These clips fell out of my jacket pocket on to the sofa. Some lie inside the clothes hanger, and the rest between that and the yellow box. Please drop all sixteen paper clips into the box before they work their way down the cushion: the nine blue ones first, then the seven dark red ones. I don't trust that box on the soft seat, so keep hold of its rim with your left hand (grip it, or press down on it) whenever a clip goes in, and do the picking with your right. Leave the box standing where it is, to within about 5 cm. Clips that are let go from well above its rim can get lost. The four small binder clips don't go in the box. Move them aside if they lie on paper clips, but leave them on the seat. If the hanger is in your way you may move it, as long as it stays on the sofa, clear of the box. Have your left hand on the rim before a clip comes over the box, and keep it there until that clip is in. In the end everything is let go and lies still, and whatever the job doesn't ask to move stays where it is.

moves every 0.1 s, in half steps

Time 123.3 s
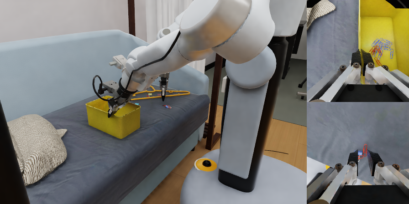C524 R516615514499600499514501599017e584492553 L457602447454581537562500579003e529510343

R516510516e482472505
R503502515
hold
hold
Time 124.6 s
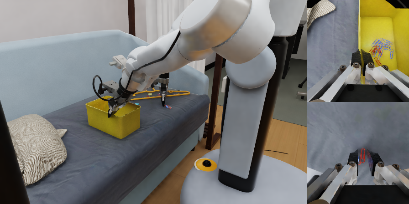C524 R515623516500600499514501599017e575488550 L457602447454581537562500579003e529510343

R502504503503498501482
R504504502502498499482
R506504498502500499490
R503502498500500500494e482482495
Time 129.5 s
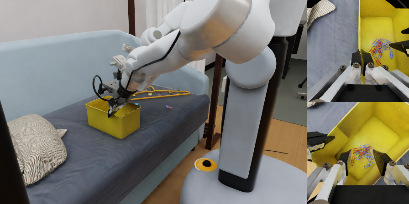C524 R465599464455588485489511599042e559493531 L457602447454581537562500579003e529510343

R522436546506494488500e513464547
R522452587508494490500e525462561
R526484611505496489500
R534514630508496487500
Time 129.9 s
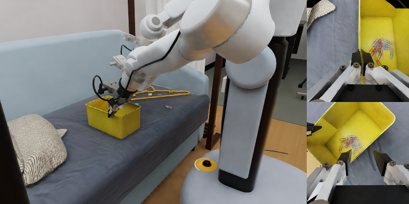C524 R470593480463592486485509598042e563486541 L457602447454581537562500579003e529510343

R539526629510494486500
R541534625510494486500
R540536628510494486500e508456529
R542538627510494486500e502456520
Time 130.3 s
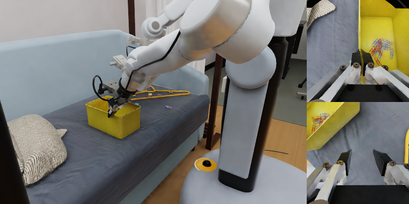C524 R479600502473596488480506598042e567479548 L457602447454581537562500579003e529510343

R540538631511494485500
R541540630511496485500
R543538628510496486500
R543538626510496486500e494480502
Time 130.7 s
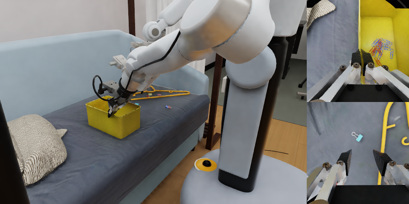C524 R487608526483598492476504597042e567476550 L457602447454581537562500579003e529510343

R543538628510496486500e487484495
R536532619511494488500
R530528606509496489500
R520520571507498493500
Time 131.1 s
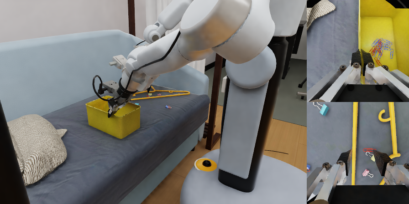C524 R495614546492600497473501596042e566474549 L457602447454581537562500579003e529510343

R513516547505498497500
R506508520
R504504509e490496492
Re491494494
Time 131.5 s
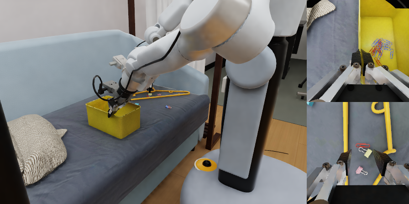C524 R496616550493600497472501596042e565475548 L457602447454581537562500579003e529510343

R499498506
R498496504
R498498504
hold
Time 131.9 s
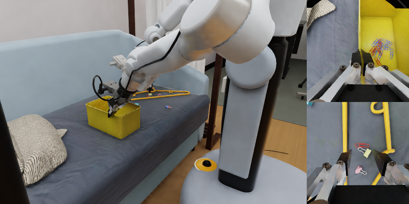C524 R496616550493600498472500596042e565475548 L457602447454581537562500579003e529510343

hold
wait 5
R493516497500502500500
R488534496
R494536492
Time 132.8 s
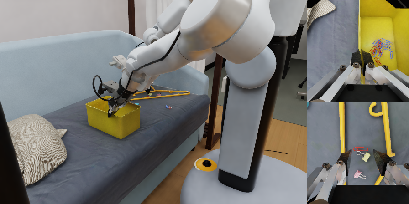C524 R494619550493600498473500596042e563478545 L457602447454581537562500579003e529510343

R502528496
R503520501
R501516502
R502512499
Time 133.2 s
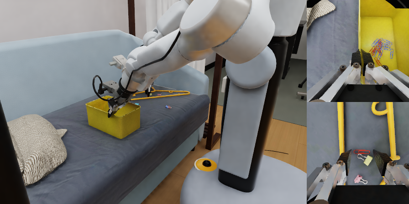C524 R494622550493600498473500596042e562481543 L457602447454581537562500579003e529510343

R502510499
R502508499501500497460e490500490
R502506499501500497460e490498490
R505504497502498499469
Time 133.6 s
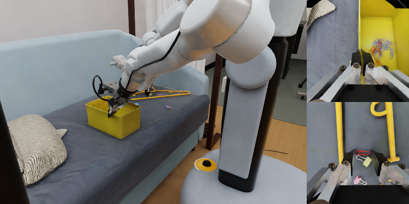C524 R493623550494600498473500596031e561481541 L457602447454581537562500579003e529510343

R505504497500500500470
R505496497500500500470
R506490498500500500470
R503470498
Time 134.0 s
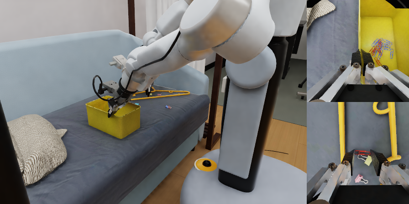C524 R495621550494600499473500596031e561480543 L457602447454581537562500579003e529510343

R498454501
R496458501
R497470499
R499486498
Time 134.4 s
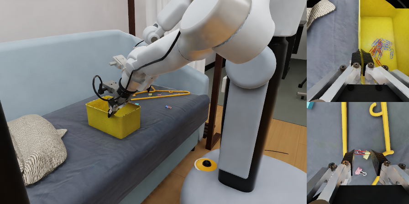C524 R495615550494600499473499596031e562474546 L457602447454581537562500579003e529510343

R497494499e493490497
Re492492496
hold
hold
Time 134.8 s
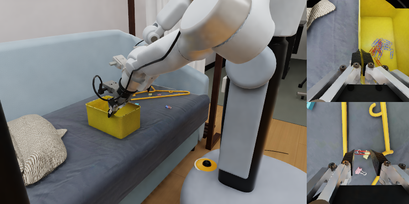C524 R495615550494600499473500596031e562473546 L457602447454581537562500579003e529510343

hold
hold
R495494486498502501490
R492492474497506502490
R484482445492512503490
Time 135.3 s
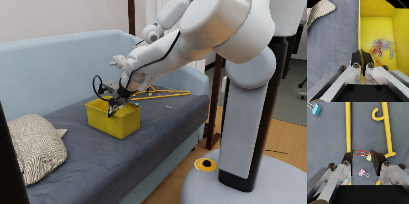C524 R493613546492600497476501597031e562472546 L457602447454581537562500579003e529510343

R480474422491518504490
R469466395487522506490
R468464381486526507490
R466462377484526509490
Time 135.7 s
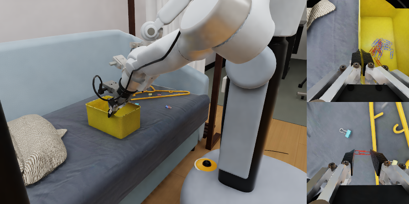C524 R487607527486599491494508600031e562471547 L457602447454581537562500579003e529510343

R467460375484524509490e495498496
R468462376486526507490e492502491
R467462375486524507490
R465462373484524509490
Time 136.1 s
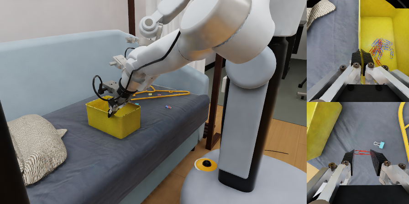C524 R479599503478596485513518598031e561472546 L457602447454581537562500579003e529510343

R470466372486524507490
R471468371486526507490
R472472368483526507490e501564473
R475484369485524506490e504582463
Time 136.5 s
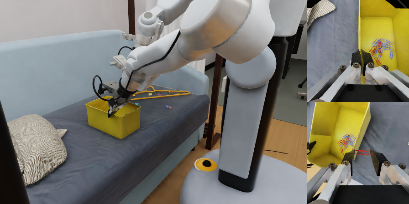C524 R472592480469593482530527591031e560479541 L457602447454581537562500579003e529510343

R477496365483526507490
R481522389485522506490
R487546419486520505490
R492550464491516501490e517570461
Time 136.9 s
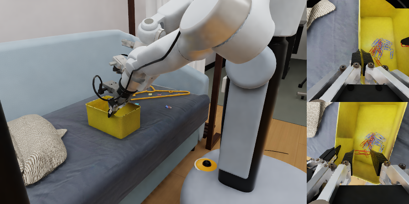C524 R467596462461590479542538583031e559491532 L457602447454581537562500579003e529510343

R499542484496510501490e523560474
R501524494494508499514
R503512498497502499508
R500502500500500500505
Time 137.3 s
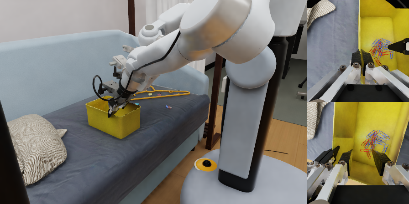C524 R467600460460589479545540580038e561498529 L457602447454581537562500579003e529510343

hold
R503504501
hold
hold
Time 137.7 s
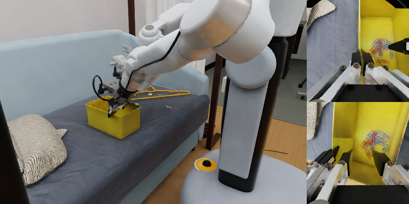C524 R467600460460589479545539580038e561498529 L457602447454581537562500579002e529510343

hold
R504488502501504497480
R508474504501508494480
R526452521499520488486
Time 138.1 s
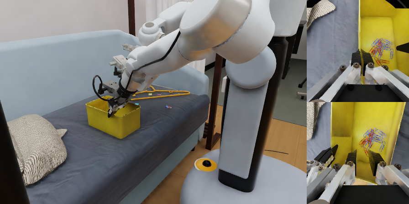C524 R469599461462590481548537579022e561498530 L457602447454581537562500579002e529510343

R547442540499530484500e532504536
R569470561499532484500e556520546
R587502569499532484500
R602532577500536478500
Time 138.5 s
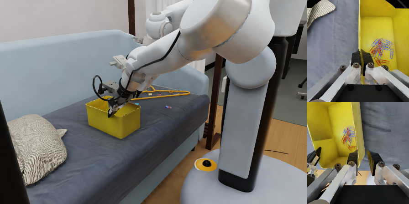C524 R482594473470595490569529566019e570499538 L457602447454581537562500579002e529510343

R599540575498540477500
R596548575500540478500e570540520
R596552575500538478500e572540516
R600556570500536478500
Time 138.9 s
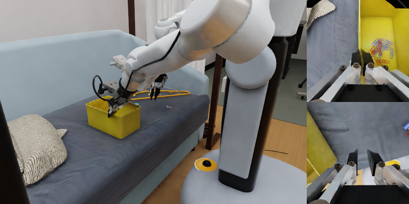C524 R501603489483599497588517544019e583505543 L457602447454581537562500579002e529510343

R595554573500536478500
R586550567501534480500
R578546567502532482500
R555532544499522488500
